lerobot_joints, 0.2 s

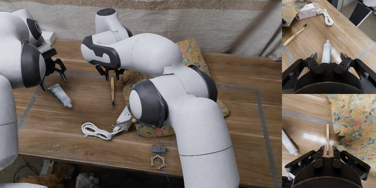R joints 22 53 13 -65 -11 118 -23, 663 140 108, 0 1 -100, 22 -98 -1, 30. L joints 9 45 12 -81 -22 97 112, 599 385 93, -33 -36 -87, -77 63 3, 85. Camera -157 -96 953, 66 9 -75, 13 -99 0
{"right_j1.pos": 22.1, "right_j2.pos": 53.3, "right_j3.pos": 13.2, "right_j4.pos": -65.1, "right_j5.pos": -11.2, "right_j6.pos": 117.5, "right_j7.pos": -22.5, "right_grip.pos": 35, "left_j1.pos": 9.3, "left_j2.pos": 44.6, "left_j3.pos": 11.7, "left_j4.pos": -81.0, "left_j5.pos": -21.6, "left_j6.pos": 97.4, "left_j7.pos": 111.6, "left_grip.pos": 100}

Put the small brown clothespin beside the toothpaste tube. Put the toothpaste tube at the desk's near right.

{"right_j1.pos": 23.3, "right_j2.pos": 58.3, "right_j3.pos": 12.7, "right_j4.pos": -58.5, "right_j5.pos": -11.9, "right_j6.pos": 115.2, "right_j7.pos": -23.5, "right_grip.pos": 35, "left_j1.pos": 11.1, "left_j2.pos": 49.2, "left_j3.pos": 10.6, "left_j4.pos": -74.5, "left_j5.pos": -22.3, "left_j6.pos": 93.9, "left_j7.pos": 113.2, "left_grip.pos": 100}
